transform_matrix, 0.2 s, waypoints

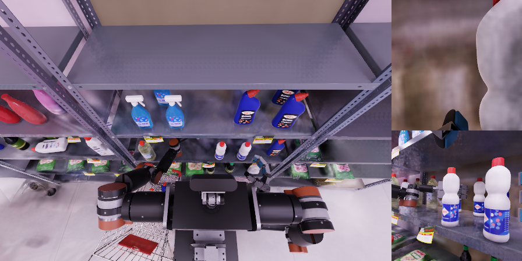R 241 -258 156, 54 84 5, -73 43 53, 121, tips -102 -40 148, -150 -182 138, -123 -202 135, -93 -218 133. L 662 74 97, 88 47 -4, 44 -77 47, 57, tips -101 59 139, -108 129 141, -81 146 139, -51 157 134. Camera -104 43 1227, 50 3 -86, 1 -100 -2
right matrix: -0.427 -0.728 0.537 0.241 0.325 0.430 0.842 -0.258 -0.844 0.534 0.053 0.156; gripper: 0.121; thumb: -0.102 -0.040 0.148; index: -0.150 -0.182 0.138; middle: -0.123 -0.202 0.135; ring: -0.093 -0.218 0.133
left matrix: -0.189 0.435 0.880 0.662 0.432 -0.768 0.472 0.074 0.882 0.469 -0.043 0.097; gripper: 0.057; thumb: -0.101 0.059 0.139; index: -0.108 0.129 0.141; middle: -0.081 0.146 0.139; ring: -0.051 0.157 0.134

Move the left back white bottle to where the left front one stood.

right matrix: -0.427 -0.727 0.538 0.241 0.326 0.431 0.841 -0.258 -0.843 0.535 0.053 0.156; gripper: 0.122; index: -0.150 -0.183 0.137; middle: -0.123 -0.203 0.134; ring: -0.094 -0.219 0.133
left matrix: -0.188 0.480 0.857 0.674 0.411 -0.754 0.513 0.076 0.892 0.448 -0.055 0.097; gripper: 0.045; thumb: -0.101 0.061 0.138; index: -0.103 0.121 0.138; middle: -0.077 0.139 0.137; ring: -0.047 0.148 0.130
